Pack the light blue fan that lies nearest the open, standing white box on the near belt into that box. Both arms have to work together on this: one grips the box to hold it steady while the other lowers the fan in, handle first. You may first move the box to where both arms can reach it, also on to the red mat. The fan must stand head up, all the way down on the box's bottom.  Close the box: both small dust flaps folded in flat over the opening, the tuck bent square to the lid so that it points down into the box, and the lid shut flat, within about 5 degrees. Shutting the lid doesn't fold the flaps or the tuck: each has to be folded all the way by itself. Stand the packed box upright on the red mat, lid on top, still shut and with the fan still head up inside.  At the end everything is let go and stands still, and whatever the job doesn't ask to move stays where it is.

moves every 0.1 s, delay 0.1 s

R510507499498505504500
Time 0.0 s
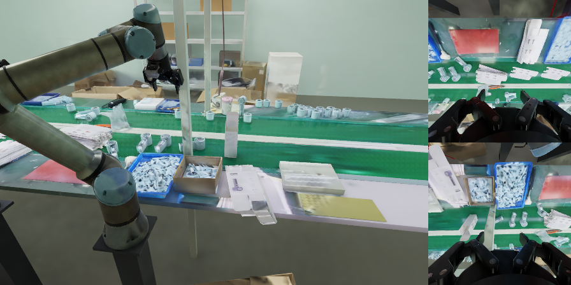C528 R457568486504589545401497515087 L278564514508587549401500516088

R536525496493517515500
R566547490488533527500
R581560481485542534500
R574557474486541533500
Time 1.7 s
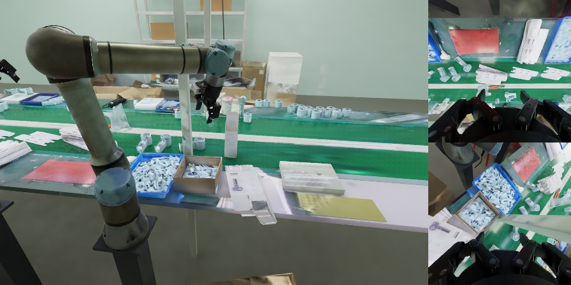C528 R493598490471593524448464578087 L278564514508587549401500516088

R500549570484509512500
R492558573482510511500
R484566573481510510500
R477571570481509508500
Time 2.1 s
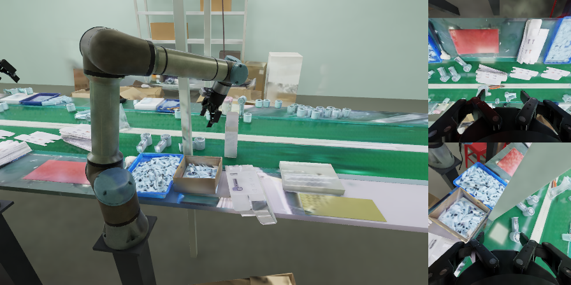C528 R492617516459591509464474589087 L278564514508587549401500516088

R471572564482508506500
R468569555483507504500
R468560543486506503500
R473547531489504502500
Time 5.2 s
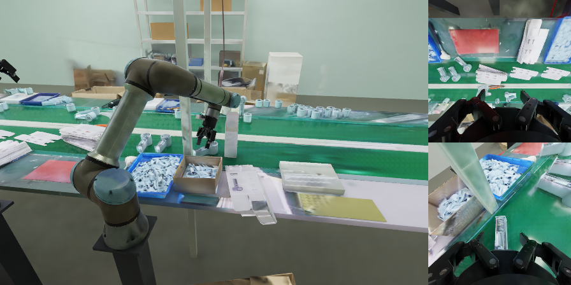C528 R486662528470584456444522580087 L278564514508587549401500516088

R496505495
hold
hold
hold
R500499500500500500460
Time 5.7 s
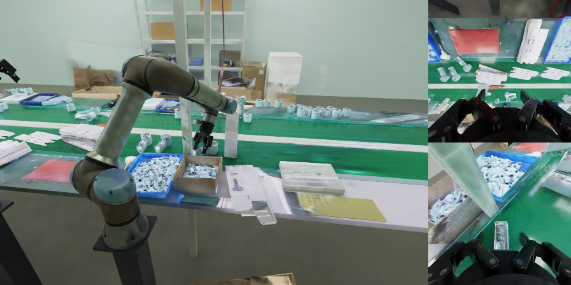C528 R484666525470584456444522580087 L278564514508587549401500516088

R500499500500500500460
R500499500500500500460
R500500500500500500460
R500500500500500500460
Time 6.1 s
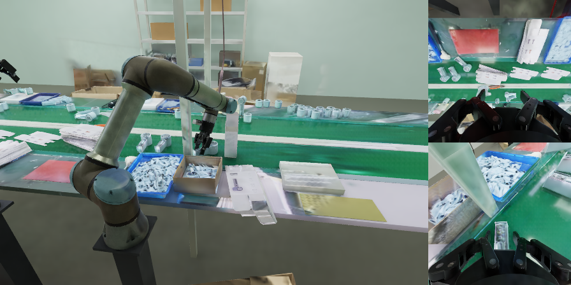C528 R484665525470584456444522580053 L278564514508587549401500516088

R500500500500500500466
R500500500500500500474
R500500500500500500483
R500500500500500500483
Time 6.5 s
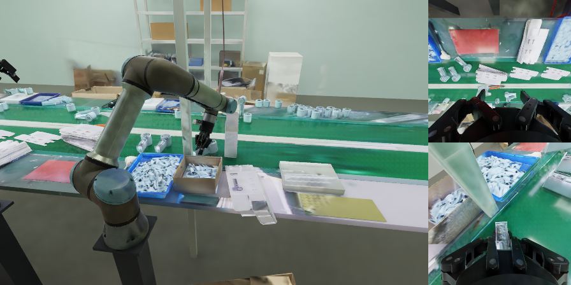C528 R484665525470584456444522580030 L278564514508587549401500516088

R500500500500500500483
R500490500
R500480500
R500458500
R500445500
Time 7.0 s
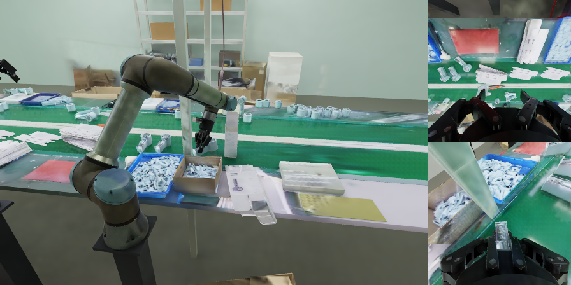C528 R483661525470584456444522580030 L278564514508587549401500516088

R500436500
R500437500
R500437500
R500436500
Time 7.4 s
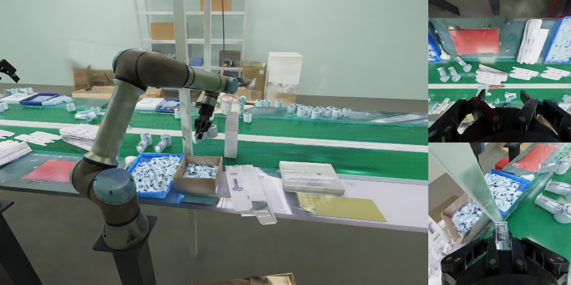C528 R483638525470584456444522580030 L278564514508587549401500516088

R500436500
R500437500
R500436500
R500437500
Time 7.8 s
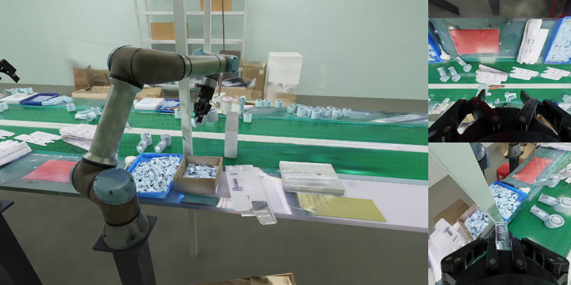C528 R484615525470584456444522580030 L278564514508587549401500516088

R518449503503497500490
R536462505506494500490
R551471503507492500490
R552471499507492500490
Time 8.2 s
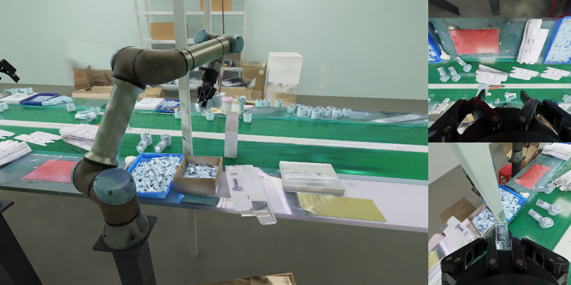C528 R492596526472587459440518578030 L278564514508587549401500516088

R541470480507493500490
R530470463507492500490
R514468449507492499490
R508466447508492499490
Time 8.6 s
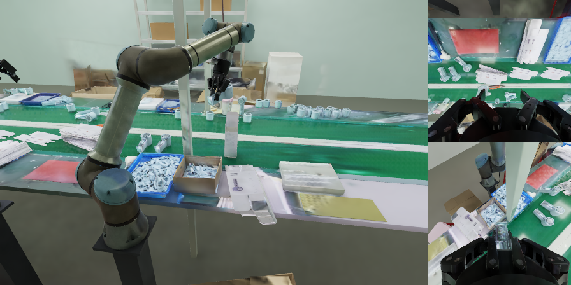C528 R505585518476590464432511573030 L278564514508587549401500516088

R500467446508493499490
R498467446508492500490
R495468446508492500490
R495468446508492500490
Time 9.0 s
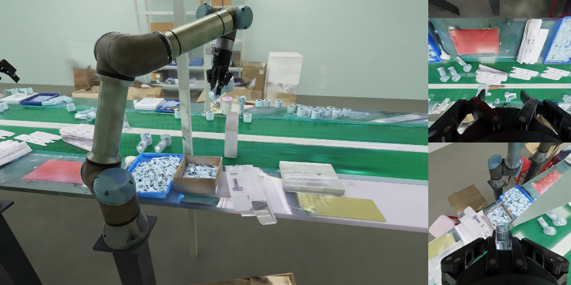C528 R506572498480594471425505566030 L278564514508587549401500516088

R491468447508492499490
R489467448507492499490
R484467450507492499490
R481468451507493500490
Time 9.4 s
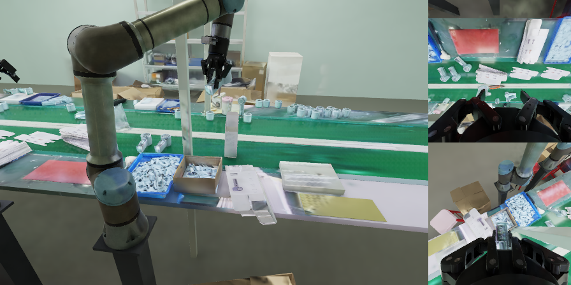C528 R502560479484596479419499558030 L278564514508587549401500516088

R473468454508492500490
R468468457508492500490
R459468468508492500490
R454468476508492500490
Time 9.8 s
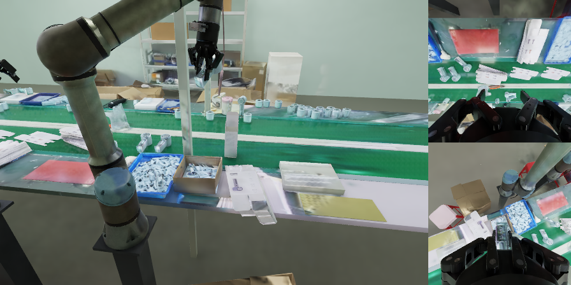C528 R492548462486598487413494550030 L278564514508587549401500516088

R448468489508492500490
R448467497508492499490
R447467506507492499490
R447467509507492499490
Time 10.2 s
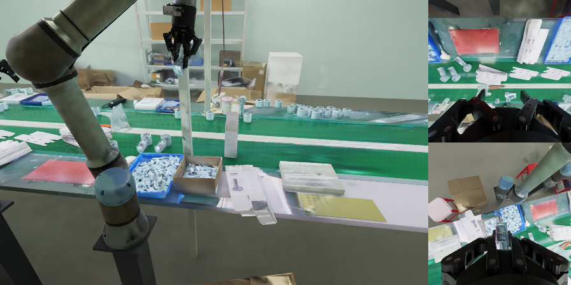C528 R473536458488599496409491540030 L278564514508587549401500516088

R446467511507492500490
R447467511508493500490
R453471510507493500490
R459475508506494500490
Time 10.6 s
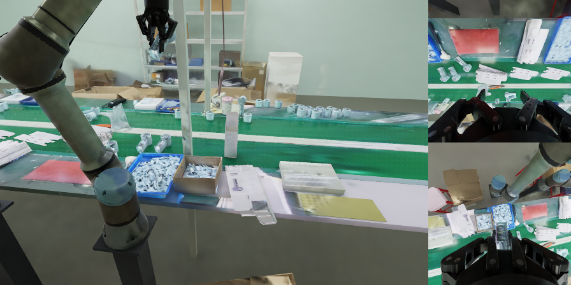C528 R454523462489599504405488529030 L278564514508587549401500516088

R476486505503496500490
R490495502
hold
hold
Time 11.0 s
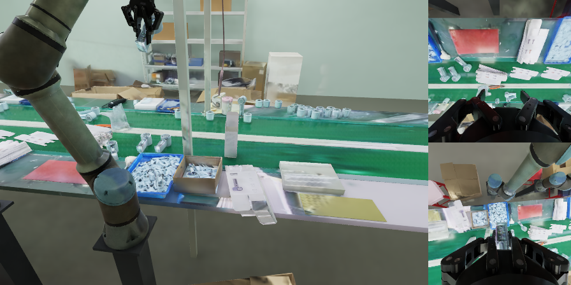C528 R446518464489599507404487524030 L278564514508587549401500516088

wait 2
R499502504501499500490
R493508514503493501490
R483517528507485501490
R470527541510476502490
R455535549512470502490
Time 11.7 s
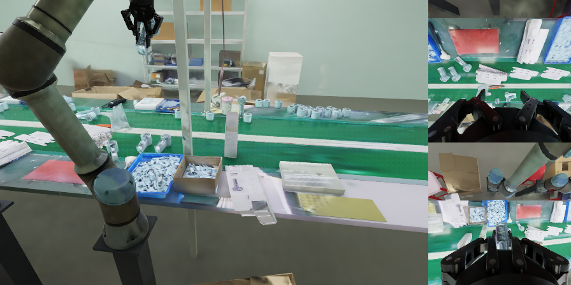C528 R442523470487598511402485512030 L278564514508587549401500516088

R440542552514464504490
R423547549516460505490
R409552541517457506490
R397555528518457506490
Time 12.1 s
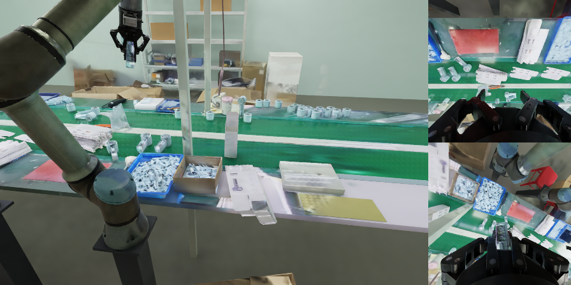C528 R419538489474594520408483464030 L278564514508587549401500516088

R391556512518457507490
R390554496517458508490
R397550482516461508490
R408544472514466507490
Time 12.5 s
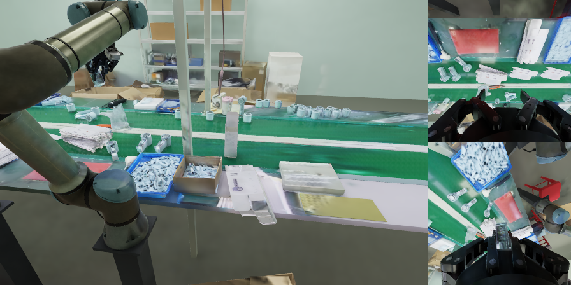C528 R380559493454586521443490419030 L278564514508587549401500516088

R424537467512472507490
R443528470508478505490
R466517479505486504490
R486507491502494502490
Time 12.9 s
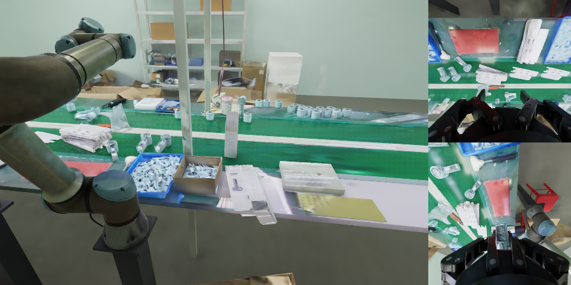C528 R353572483441580515474499403030 L278564514508587549401500516088

R497502498
hold
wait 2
L510496499498501498500
L535486495493503494500
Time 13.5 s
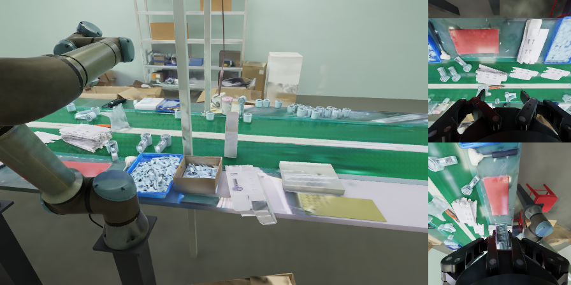C528 R351573482440579514477500403030 L278564514508587548401500516088

L569471487486506488500
L595459475479508485500
L607450460474509485500
L605447447471508487500
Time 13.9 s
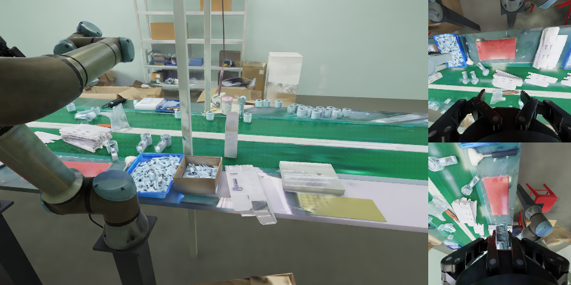C528 R351573482440579514477499403030 L303553507524592530404518522088

L593449441471507490500
L571457446475505494500
L544472463484503497500
L519487483493501499500
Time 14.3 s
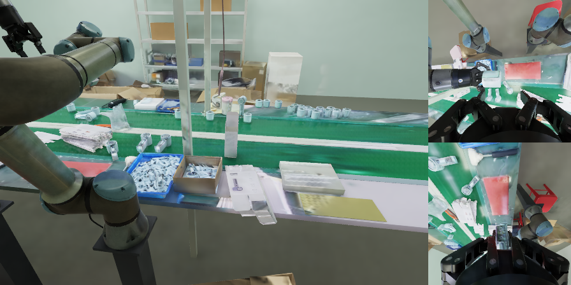C528 R351573481440579514477499403030 L335535487536593495409536520088

L505497496
hold
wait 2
L508513497500501500500
L522538492501502500500
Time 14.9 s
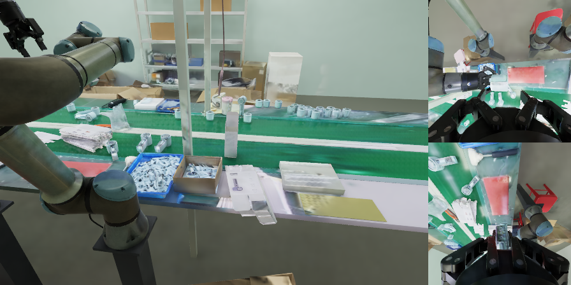C528 R351573481440579514477499403030 L338534485537593491409538519088

L527548489501503500500
L517531492
L504509497
hold
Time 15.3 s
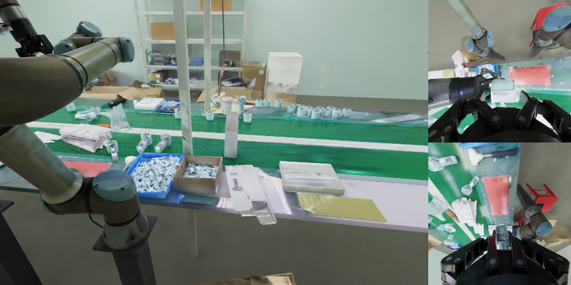C528 R351573481440579514477499403030 L345546482536593491410538522088

hold
hold
L500500500500500500460
L500500500500500500460
L500500500500500500460
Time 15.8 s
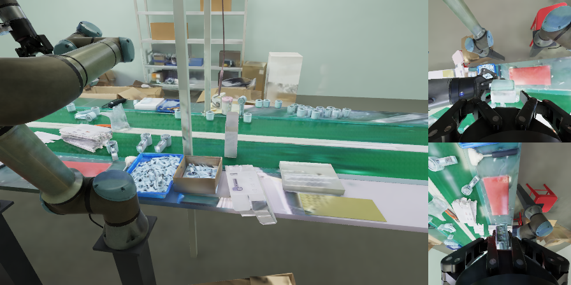C528 R351573481440579514477499403030 L345546482536593491410538522078

L500500501500500500471
L500500500500500500479
L500500500500500500479
L500500500500500500479
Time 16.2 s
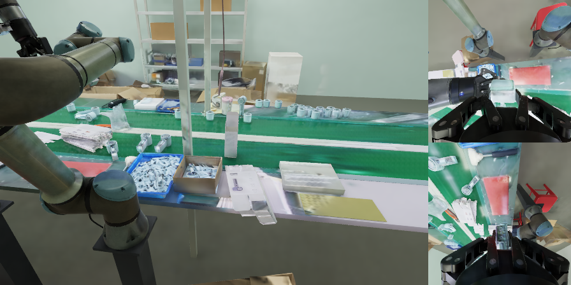C528 R351573482440579514477500403030 L345546482536593491410538522061

hold
R500500500500500500540
R500500500500500500540
R500500500500500500540
R500500500500500500540 L500499500
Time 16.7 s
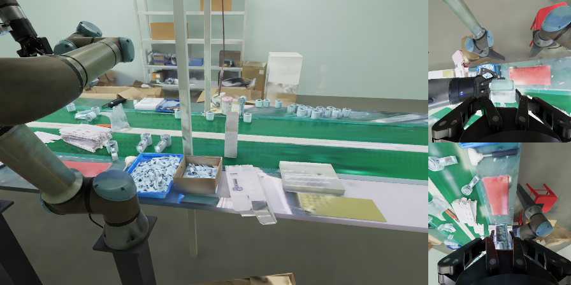C528 R351573482440579514477500403044 L345546482536593491410538522061

R507495498500500500538 L496490501
R514490497500500500526 L493482502
R517487497501500500514 L492479502
R514489498 L494482502
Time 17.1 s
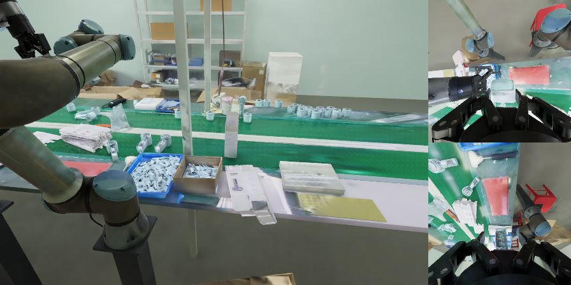C528 R354571481440579514477499403086 L343542482536593491410537522061

R512491498 L495484501
R512491498 L495484501
R512491498 L495485501
R512491498 L496485501
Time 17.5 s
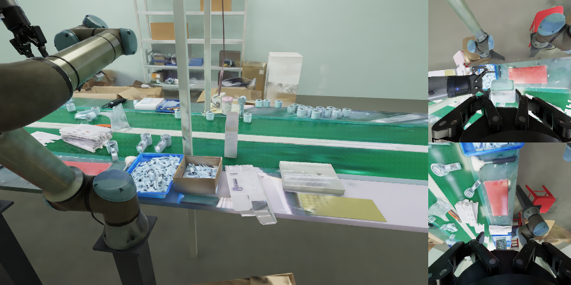C528 R359568480440579514477500403087 L341536483536593491410537522061

R511492498 L496486501
R507495499 L498491501
R520485496 L487481498
R535474493 L476469494
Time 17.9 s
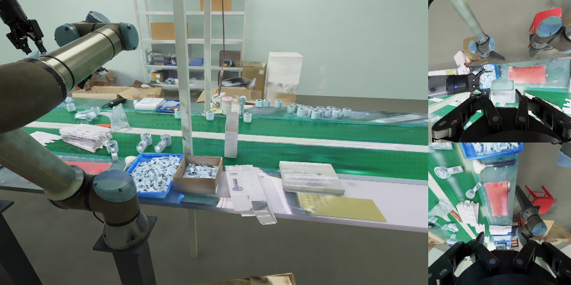C528 R362565479440579514477500403087 L340532483536593491410537522061

R530477494 L480473494
R512491498 L492489498
hold
hold
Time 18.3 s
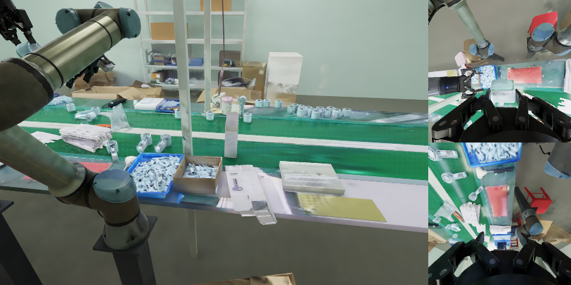C528 R370559477440579514477500403087 L334524482536593491410537522061

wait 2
R505501502499501499500
R517504508497505499500
R537508516493510498500
R557511521490515498500
R573514521487518498500
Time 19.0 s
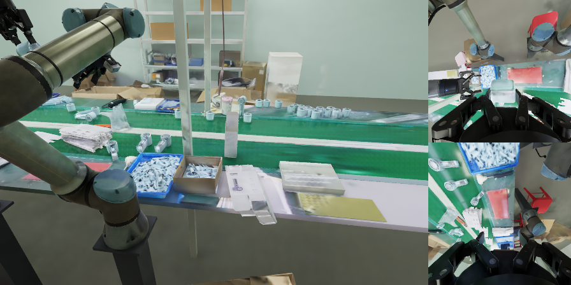C528 R379561480442580515469495405087 L334524482536593491410538522061

R586515517485521499500
R595515509484523500500
R600514499483524501500
R600513487483524503500
